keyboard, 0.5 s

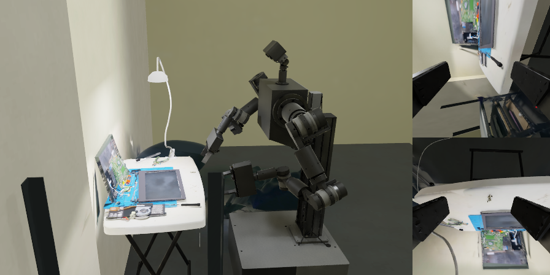R -12 790 1848, -51 86 -3, 7 0 -100, 86. L 63 780 1501, -98 21 -7, 21 98 2, 86. Base. Head 0 46. Camera 871, 0 34 94, 100 0 0

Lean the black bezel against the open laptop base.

B 25 0 0.0
